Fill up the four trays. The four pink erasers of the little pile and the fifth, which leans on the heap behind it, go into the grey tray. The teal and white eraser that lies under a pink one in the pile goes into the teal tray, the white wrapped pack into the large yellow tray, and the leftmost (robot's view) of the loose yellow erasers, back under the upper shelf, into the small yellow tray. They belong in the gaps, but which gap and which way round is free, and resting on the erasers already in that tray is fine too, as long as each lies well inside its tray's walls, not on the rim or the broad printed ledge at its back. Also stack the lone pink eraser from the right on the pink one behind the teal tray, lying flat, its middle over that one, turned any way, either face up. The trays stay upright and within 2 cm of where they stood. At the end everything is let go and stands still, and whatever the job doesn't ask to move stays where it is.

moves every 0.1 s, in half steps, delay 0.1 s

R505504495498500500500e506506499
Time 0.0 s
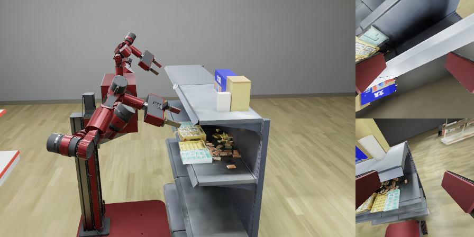C520 R504619572591540514502529404092e418616491 L469615817576564512517463591092e385599875

R518516484492500501500e525522495 L501496504
R533532466486504500500e548542490 L501496504
R545550454482504502500e568564491
R555566451477504505500e585582496
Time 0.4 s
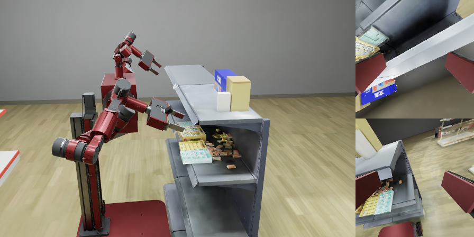C520 R509624566591541508498522402092e425623491 L469615817576564512517463591092e385599875

R559578454473506508500e598586503
R556592459470504512500e607598515
R549600468470504514500e605608529
R541612483473504519500e602602536
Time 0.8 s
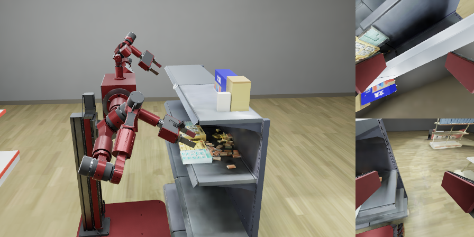C520 R521642555587548493493499400092e445642493 L469615817576564512517463591092e385599875

R535598497471502518500e603590546
R527584508473500517500e593588555
R516576518478498515500e575580559
R507562521484496514500e555566552
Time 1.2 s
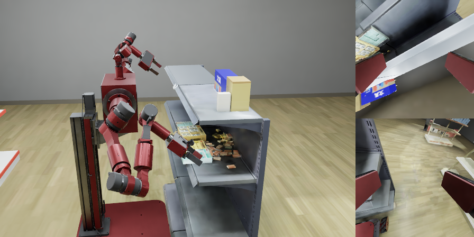C520 R527662553580556479492476403092e464661502 L469615817576564512517463591092e385599875

R503546521488496511500e540550544
R502528514493498507500e526528528
R503510508e513510512
R501500506
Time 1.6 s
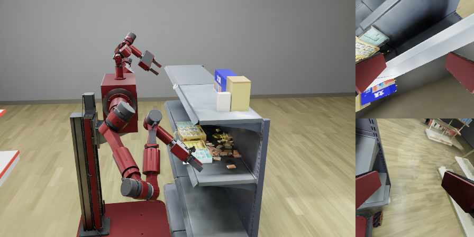C520 R528670555576560476495468405092e472671510 L469615817576564512517463591092e385599875

R501498504
R501500504
R501500504
R501500504
hold
R505500507502498498500e501506504
R517504525505496497500e508518515
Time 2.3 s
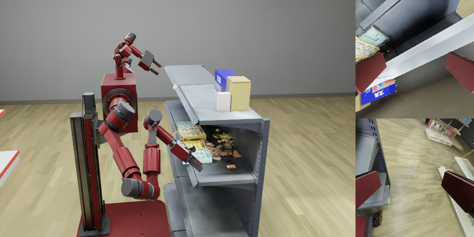C520 R528670555576560475495468405092e472671510 L469615817576564512517463591092e385599875

R532510547508492497500e522534533
R545514569515488496500e527554552
R554518590519486495500e528570573
R560522603521486493500e528580591
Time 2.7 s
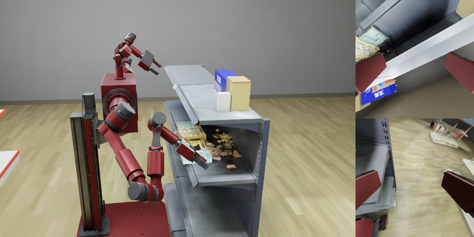C520 R536672567579559486501476403092e476680519 L469615817576564512517463591092e385599875

R561524613523488493500e521586608
R558528623523490495500e517590627
R555534629521492495500e500592643
R548538632521494495500e483588655
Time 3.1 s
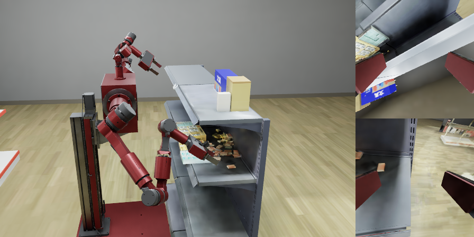C520 R549678591583556502508491401092e480698543 L469615817576564512517463591092e385599875

R536538634519494497500e468578661
R524540633512496498500e455566667
R513538625508498499500e445550666
R503534624506498501500e435534665
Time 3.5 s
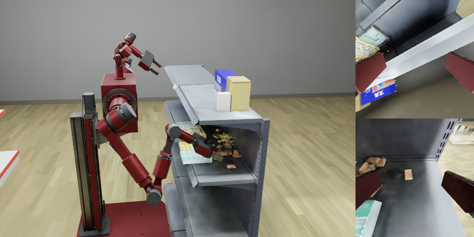C520 R557686619585552510511501401092e472714577 L469615817576564512517463591092e385599875

R494528616e430518654
R487522605e429506638
R483514597500498502500e432494624
R481508578496498501500e439488603
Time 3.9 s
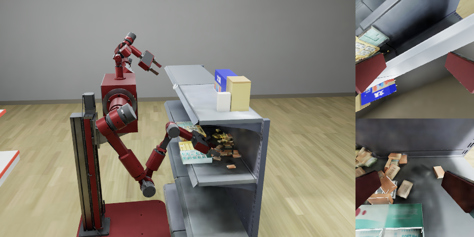C520 R556691642584553511512502401092e458718607 L469615817576564512517463591092e385599875

R481502566e448484584
R486500546498500500500e462486557
R490498529e479490535
R497500510e494496513
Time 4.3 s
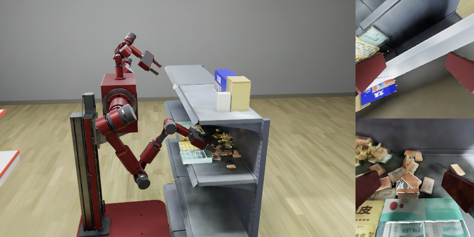C520 R553692654584553511512500401092e448716623 L469615817576564512517463591092e385599875

hold
hold
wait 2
R504508501499500510463
R508518501497500520463
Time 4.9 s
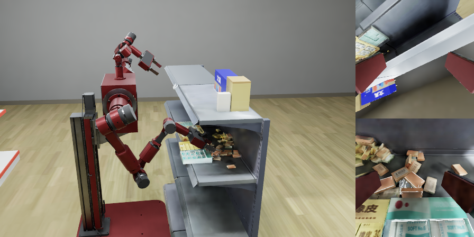C520 R552693655583554510513500401080e448715625 L469615817576564512517463591092e385599875

R508518503498500518487
R506520503498500514500
R502520500499500508500
R500520500
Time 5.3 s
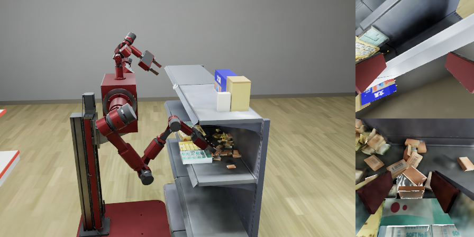C520 R554697656576564509513499401056e453712629 L469615817576564512517463591092e385599875

R500518500
R500514500
R500508500500500500474
R500502500500500500474
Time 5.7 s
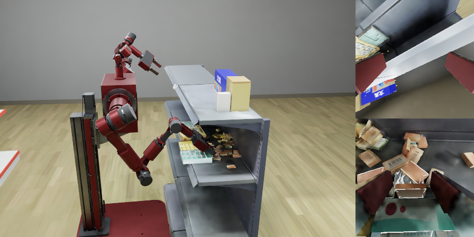C520 R554700655576565509512499401048e451713628 L469615817576564512517463591092e385599875

R500500500500500500491
R500500500500500500491
R500500500500500500491
R500484500
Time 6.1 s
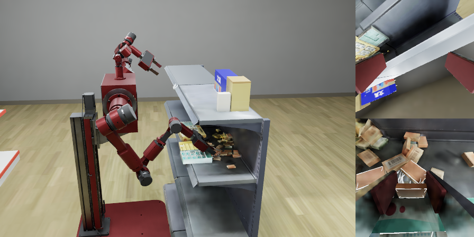C520 R554700655576565509512499401040e452713628 L469615817576564512517463591092e385599875

R500468500
R500452500501500492490
R500444500502500484490
R498442500502500482490
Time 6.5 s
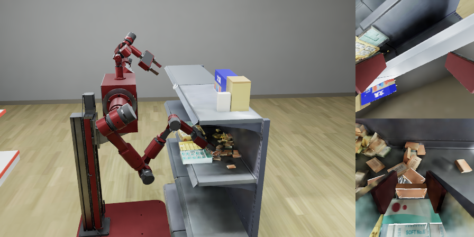C520 R554695655577563509512499401040e454712630 L469615817576564512517463591092e385599875

R498440500502500482490
R498466500501500490490
R500492500
hold
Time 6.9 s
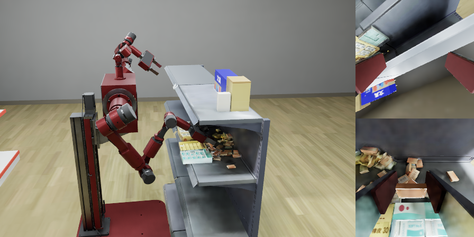C520 R553684655584554510512499401040e454711630 L469615817576564512517463591092e385599875

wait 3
R499498524502496500490e499498504
R494492588506488501490e508490517
R481484665512478500490e517478535
R459476723512468502490e526468548
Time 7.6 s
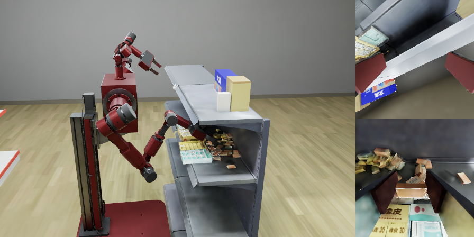C520 R553684663583554514516501401040e455710632 L469615817576564512517463591092e385599875

R430478755510464503490e530456559
R401484761506464501490e530452563
R381500746498466500490e528448562
R374516709492472497490e524446558
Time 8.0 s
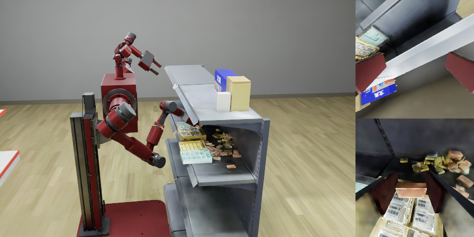C520 R535680722574554540543509410040e462701645 L469615817576564512517463591092e385599875

R386528666491480495490e519448551
R409536621489486492490e514456542
R441530579491492493490e510466530
R468518542495496495490e505478519
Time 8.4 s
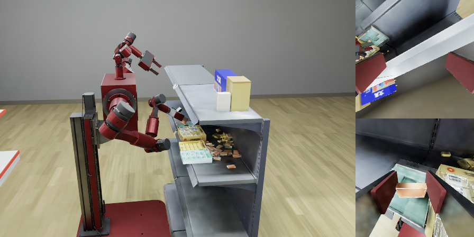C520 R514687755570554546554502416040e466691655 L469615817576564512517463591092e385599875

R488506514e501494506
R497500504
hold
hold
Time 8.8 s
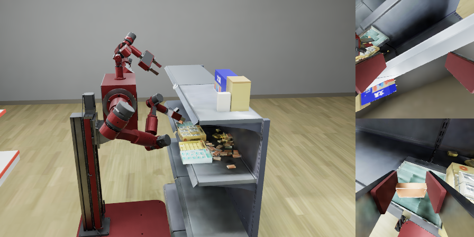C520 R511688759570554546555500417040e466688657 L469615817576564512517463591092e385599875

hold
R504510503490500513490
R507520505482500526490
R509520507482500528490
R507520509482500528490
R503524505490500517490
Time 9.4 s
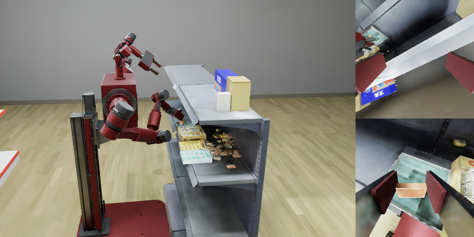C520 R513692760560570539555499417040e466682662 L469615817576564512517463591092e385599875

R500524502e479504505
R500516500e477508503
R498510502
R500510502
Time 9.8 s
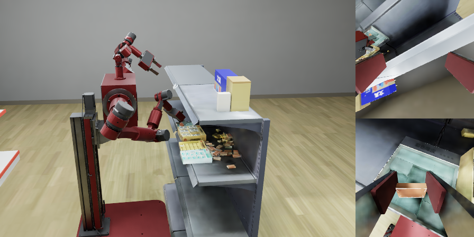C520 R513696760556574537555499417040e464680664 L469615817576564512517463591092e385599875

R500506500498500502514
R500500498500500502513
hold
hold
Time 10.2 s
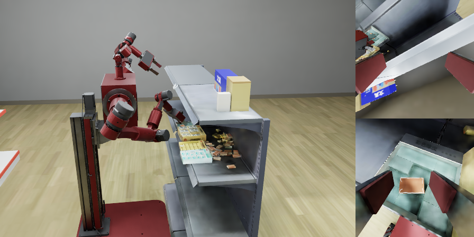C520 R513697760556574537555499417053e464680664 L469615817576564512517463591092e385599875

hold
hold
R500484500
R500468500
R493466495508500485493
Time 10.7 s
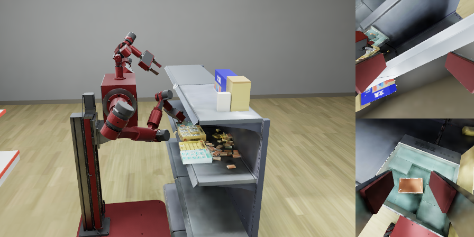C520 R513696760556575537555500417053e464680664 L469615817576564512517463591092e385599875

R485468492518500472493e478550473
R479468489520500470491e479556465
R482470485520500470492
R491484493510500483500
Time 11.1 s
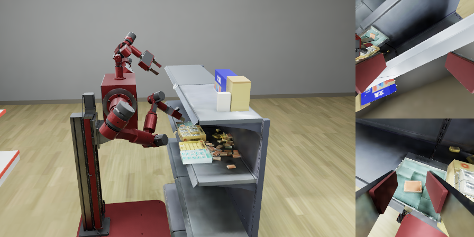C520 R510687758568558545555500417041e462687660 L469615817576564512517463591092e385599875

R496498497
hold
hold
R505502497500500502500e500502498
R510502489501498506500e499508492
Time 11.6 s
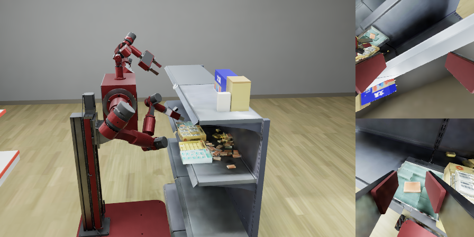C520 R509686757571554546555499417040e461691657 L469615817576564512517463591092e385599875

R519502478505494511500e496518483
R531504464506492515500e495526475
R544504447508492517500e492530469
R558502429510494516500e489536462
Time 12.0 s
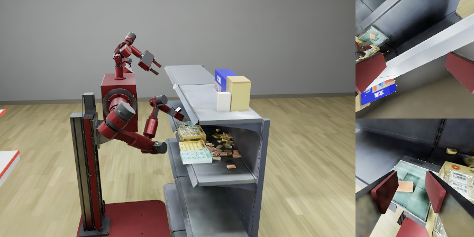C520 R514687752563558552559507420040e460694653 L469615817576564512517463591092e385599875

R575504407513496512500e486542454
R584504386513498506500e483544449
R596504360514502502500e481544445
R599506336511506495500e478544438
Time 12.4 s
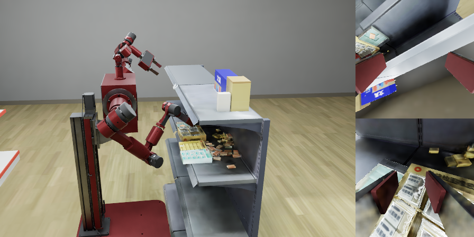C520 R531686730557557559562518423040e457703644 L469615817576564512517463591092e385599875

R591510321508510489500e474542438
R583512308504514484500e471540435
R567512305498516482500e472536438
R552510311493516481500e474530442
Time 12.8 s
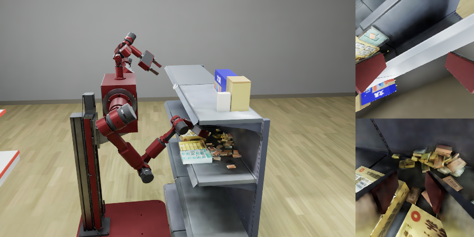C520 R548687697565549558559517421040e453711632 L469615817576564512517463591092e385599875

R535506331490516483500e477524450
R522502358490514484500e480520455
R512502397491510489500e486514468
R504500442495506493500e490508483
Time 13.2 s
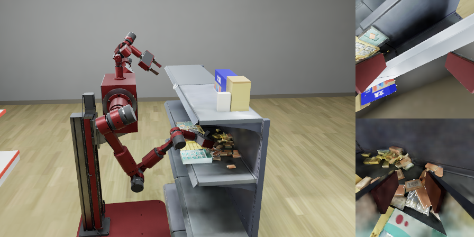C520 R556688658578542547551502414040e447716621 L469615817576564512517463591092e385599875

R501500478e497502494
R501500496
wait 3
R502508502495488505500
R503518506491476509500
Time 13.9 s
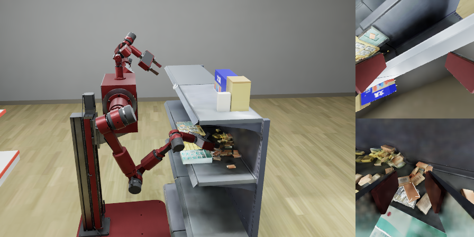C520 R557689654578542546551500414040e448717618 L469615817576564512517463591092e385599875

R507518505490472511500
R507518505490472511500
R505518505490472511500
R505518505490472511500
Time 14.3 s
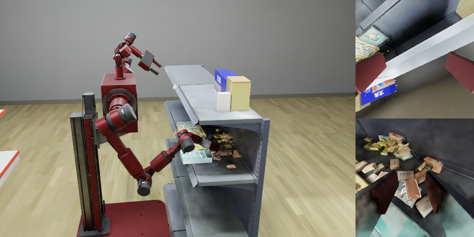C520 R558693655564552557568499426040e461716611 L469615817576564512517463591092e385599875

R506518503493476509500
R506522503493478509500
R504522503495488505500
R502522500
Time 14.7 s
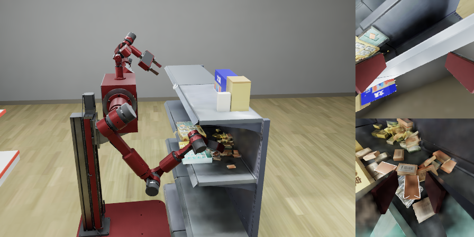C520 R559697656549559564579500439039e471713606 L469615817576564512517463591092e385599875

R500518500
R500514500
R500508500500498500476
R500502500500498500476
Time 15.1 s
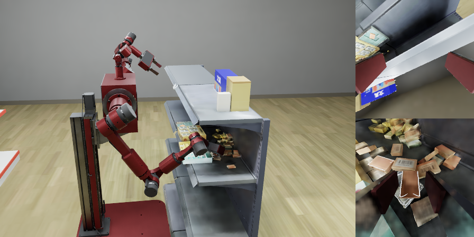C520 R559701656548559564580500440033e469714605 L469615817576564512517463591092e385599875

R500500500500500500490
R500500500500500500490
R500500500500500500490
R500484500
R500468500
